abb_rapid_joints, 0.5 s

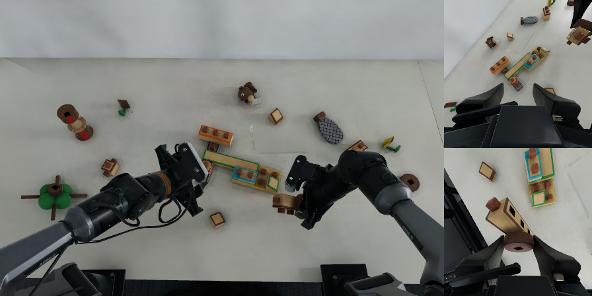R joints 14 80 -42 19 58 -57, 192 -190 113, -6 24 -97, 86 -48 -17, 51. L joints -43 76 -40 -2 18 22, 249 67 166, 47 -43 -77, -83 -52 -22, 55. Camera 2 2 849, 42 1 -91, 1 -100 0
T_ROB_R: MoveAbsJ [13.8,80.3,-41.8,19.1,57.8,-57.4], vmax, fine, tool0;
T_ROB_R: g_MoveTo 51.1;
T_ROB_L: MoveAbsJ [-43.4,76.2,-39.8,-1.5,17.9,21.7], vmax, fine, tool0;
T_ROB_L: g_MoveTo 55.2;

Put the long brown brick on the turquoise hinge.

T_ROB_R: MoveAbsJ [9.9,81.1,-34.0,53.7,57.1,-34.7], vmax, fine, tool0;
T_ROB_R: g_MoveTo 10.2;
T_ROB_L: MoveAbsJ [-38.0,82.1,-42.6,-16.8,29.6,29.6], vmax, fine, tool0;
T_ROB_L: g_MoveTo 55.3;
